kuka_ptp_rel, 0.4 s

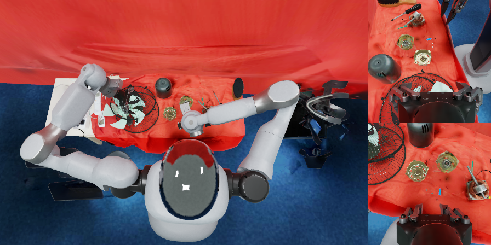R joints -149 -70 100 126 158 -3 71, 318 21 151, 27 11 -96, 36 -93 0, 40. L joints 12 -12 25 -102 -21 19 84, 389 271 208, -4 -47 -88, -100 9 0, 100. Camera -33 10 1287, 30 1 -95, 5 -100 0

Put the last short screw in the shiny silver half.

END
